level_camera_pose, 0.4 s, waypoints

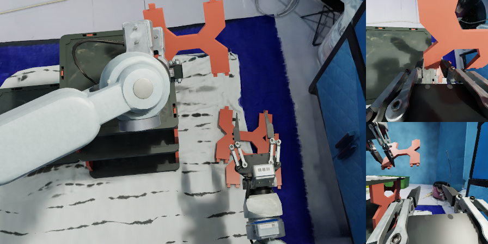R 141 869 357, -9 -21 97, 99 -10 7, 57. L -36 805 435, 10 83 55, 99 -14 4, 36. Camera 1188, 0 93 37, 100 0 0
R535717339491479597599490507057 L491701359510583555599486504036

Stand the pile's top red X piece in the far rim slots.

R543746340495520598600502505058 L460698382499577564600496507000
